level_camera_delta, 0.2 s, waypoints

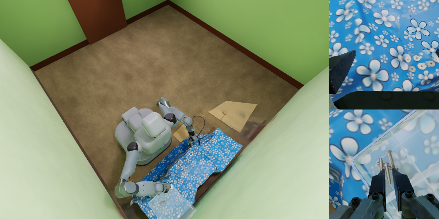R 42 1798 87, 34 94 5, 15 0 -99, 11. L 337 1752 486, 31 59 -75, -91 -4 -41, 101. Camera 1860, 0 88 48, 100 0 0

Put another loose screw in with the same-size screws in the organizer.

R500500500500500500501
